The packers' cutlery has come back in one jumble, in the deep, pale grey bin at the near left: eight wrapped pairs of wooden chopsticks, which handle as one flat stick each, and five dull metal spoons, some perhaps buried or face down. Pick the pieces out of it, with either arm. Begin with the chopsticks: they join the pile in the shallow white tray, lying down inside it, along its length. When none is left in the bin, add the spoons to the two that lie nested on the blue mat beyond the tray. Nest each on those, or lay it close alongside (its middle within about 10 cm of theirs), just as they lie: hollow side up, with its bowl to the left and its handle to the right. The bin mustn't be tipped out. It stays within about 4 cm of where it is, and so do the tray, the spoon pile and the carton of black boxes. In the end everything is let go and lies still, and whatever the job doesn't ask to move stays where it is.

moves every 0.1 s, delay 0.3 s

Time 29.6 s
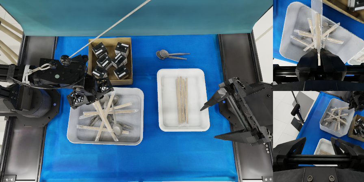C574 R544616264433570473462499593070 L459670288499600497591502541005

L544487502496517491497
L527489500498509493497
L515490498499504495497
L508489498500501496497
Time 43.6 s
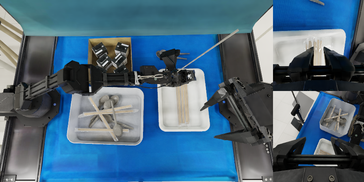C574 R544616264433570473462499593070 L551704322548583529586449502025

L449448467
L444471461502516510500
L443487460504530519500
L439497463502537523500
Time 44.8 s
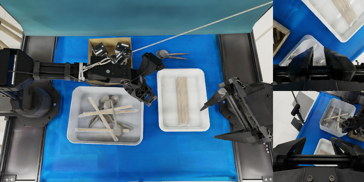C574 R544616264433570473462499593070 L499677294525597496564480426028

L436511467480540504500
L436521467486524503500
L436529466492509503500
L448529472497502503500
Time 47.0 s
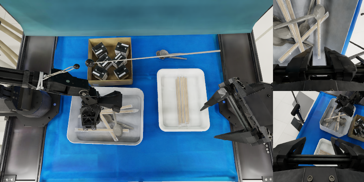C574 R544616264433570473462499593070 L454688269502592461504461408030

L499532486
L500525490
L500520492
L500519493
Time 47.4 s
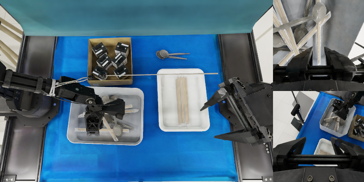C574 R544616264433570473462499593070 L454699264497592461503461408030

L499511495
L499504498
L499501499500500500470
L500500500500500500470
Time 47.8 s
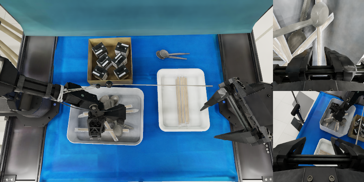C574 R544616264433570473462499593070 L454706261497592461503461408030

L499501500500500500484
L499500501500500500495
L499500500500500500495
L499500500500500500495
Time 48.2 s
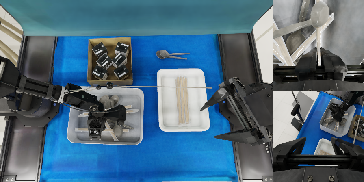C574 R544616264433570473462499593070 L454707261497592461504461408006

L500490501500500508495
L501479501500500516496
L501468501501500525495
L500460502501500529496
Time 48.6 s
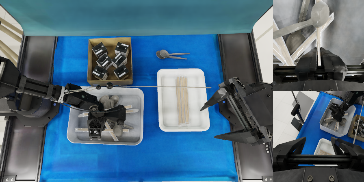C574 R544616264433570473462499593070 L453707261495592461504461408006

L486459503501500523496
L474460504500500515495
L470456506500499504496
L469452507500499496496
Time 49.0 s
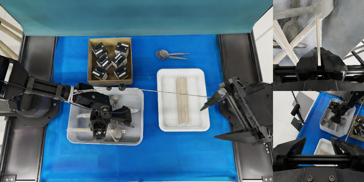C574 R544616264433570473462499593070 L449697260467586461515464408006

L485445513500499487496
L502440517500498481496
L525453522511480489496
L542468524522462497496
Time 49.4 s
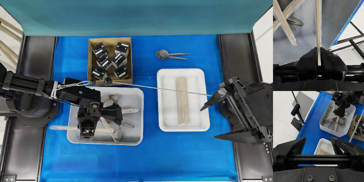C574 R544616264433570473462499593070 L439682261463585462515465408006

L556483526526451501495
L564490527526448500496
L568494528524446497496
L569494529522445494496
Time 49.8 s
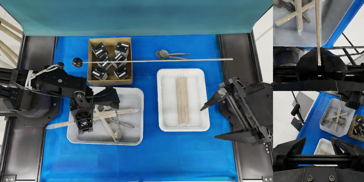C574 R544616264433570473462499593070 L446669268480593469541480411006

L566493527519448491496
L563492526517451489496
L550493520513463490496
L538492515509474491496
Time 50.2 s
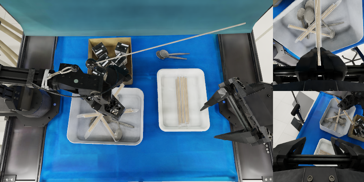C574 R544616264433570473462499593070 L468668278494599489590501456006

L523492508505486493496
L513492505503494495496
L508491502501499497496
L506492502
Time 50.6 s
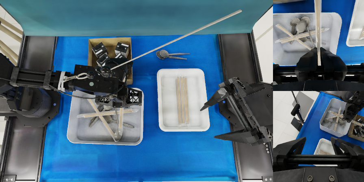C574 R544616264433570473462499593070 L482668285503600504600497499006

L506493502
L506492502501499497496
L505494501
L502496501
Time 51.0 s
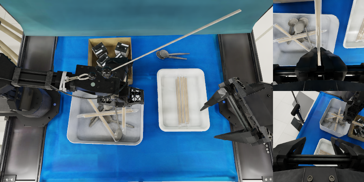C574 R544616264433570473462499593070 L483668285504600505600496501006

L501497501
L501498500
hold
hold
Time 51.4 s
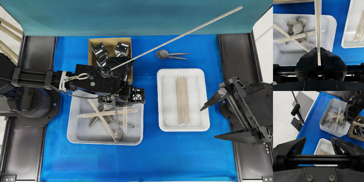C574 R544616264433570473462499593070 L485667286506600505600494501006

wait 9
L510502502500500498496
L521505503500500496496
L541513507500500494496
L555520509500500493496
L564523513500500491496
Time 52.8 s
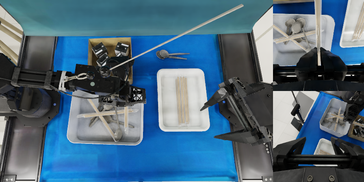C574 R544616264433570473462499593070 L487666286508599506600491501006

L568523515500500490496
L569522516500499489496
L569522517500499489496
L567527515500500489496
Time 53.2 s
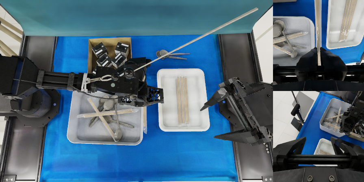C574 R544616264433570473462499593070 L506671287519598505598481501006

L565530515500500488496
L550543513500500492496
L537552511500500496496
L521550509
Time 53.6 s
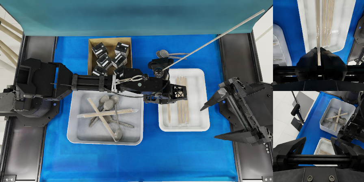C574 R544616264433570473462499593070 L531679291533594506594467501006

L513540509
L509528508
L507523507
L504514508500499500522
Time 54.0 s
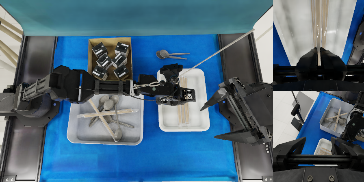C574 R544616264433570473462499593070 L542696292537593505593463501006

L503504508500499500522
L502500508500499499515
L500500508
L500500507
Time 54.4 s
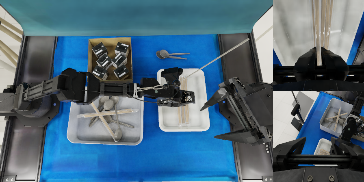C574 R544616264433570473462499593070 L544703292537593505593463501018

L499501508
L499501507
L496487503
L493475502
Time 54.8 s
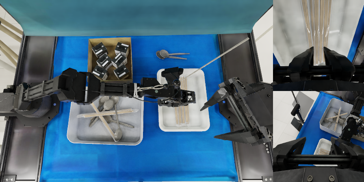C574 R544616264433570473462499593070 L545703293538592505593462501026

L487447499
L483426497
L464432492501503500500
L447448488502504502500
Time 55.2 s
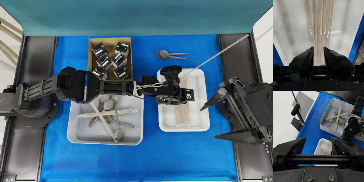C574 R544616264433570473462499593070 L543701295536593506593464502026

L439471482506517509500
L439484481511530513500
L434495478512537518500
L430497478511539520500
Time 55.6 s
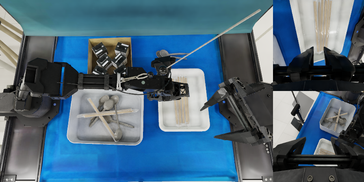C574 R544616264433570473462499593070 L530681294534594506594466498026

L426497479509540521500
L425498480508541521500
L425499481507541521500
L425500481506542522500
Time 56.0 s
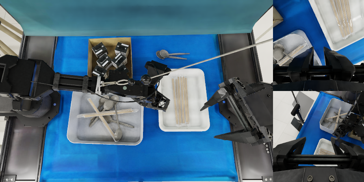C574 R544616264433570473462499593070 L506679288516598508587490453026

L428501482505543523500
L430502483504543524500
L431506483502531518500
L431510484501520512500
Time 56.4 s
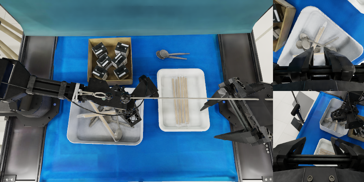C574 R544616264433570473462499593070 L481678282496599513551513415026

L443511486501510506500
L455511489501505503500
L473510493
L487507496
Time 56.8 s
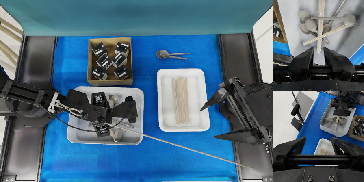C574 R544616264433570473462499593070 L460678278483597518516521404026

L494506498
L495505498
L496505498
L496505497
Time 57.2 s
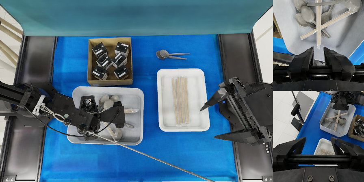C574 R544616264433570473462499593070 L450680275483597520511521403026

L497504497
L497504499
L498504500
L499502500
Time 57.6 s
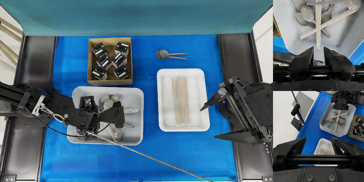C574 R544616264433570473462499593070 L449680275483597520511522403026

hold
hold
hold
hold
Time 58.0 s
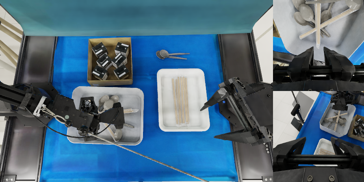C574 R544616264433570473462499593070 L449681275482596520511522403026

L498511502
L496523504
L494532507499499500500
L494536508
L495532508
L496527508
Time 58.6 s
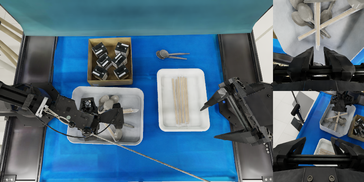C574 R544616264433570473462499593070 L448684275481596520510522403026

L497523507
L497521507
L498513506
L499506505
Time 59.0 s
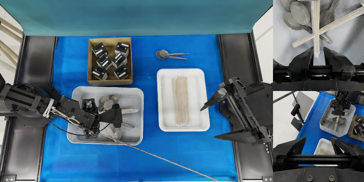C574 R544616264433570473462499593070 L446696276481596519510521403026

L500502504501499500474
L500501503501499500474
L501500503500499500488
L500500503500499500494
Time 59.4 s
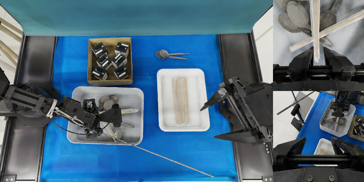C574 R544616264433570473462499593070 L445701277481596519511521403019

L501500502500500500494
L500500501500500500494
L501491508499500503494
L502484516499500506494
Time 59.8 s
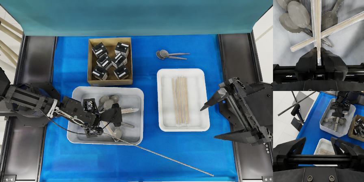C574 R544616264433570473462499593070 L445701278481596519511522403007

L502473525499499509494
L503467529498499511494
L500457530498499506494
L496450530499499499494
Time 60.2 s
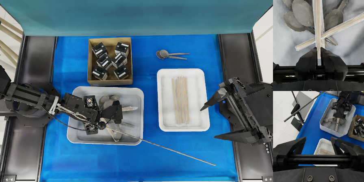C574 R544616264433570473462499593070 L444698282475595519509522403007

L499437522500500495494
L503429513501501493494
L516436504502489489494
L528446499504478485494
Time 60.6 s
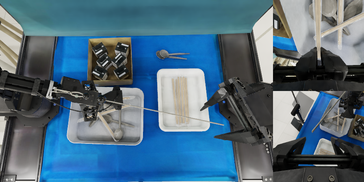C574 R544616264433570473462499593070 L442687291467593517509521403007

L545467494505462481494
L557480489504450478494
L564491486502444478494
L566493484500443479494
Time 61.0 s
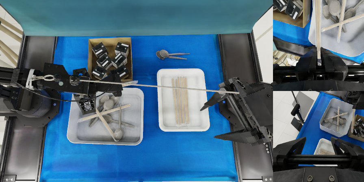C574 R544616264433570473462499593070 L447665294476596516530523408007

L565494484497446481494
L563493485495448482494
L550493488495460485494
L537493491496472489494
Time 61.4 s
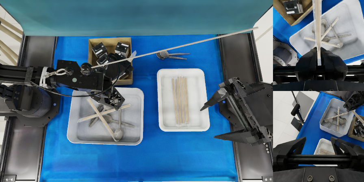C574 R544616264433570473462499593070 L467663290491599509587512453007

L522492494497486493494
L512493496499495496494
L506493498500499497494
L506493499500500497494
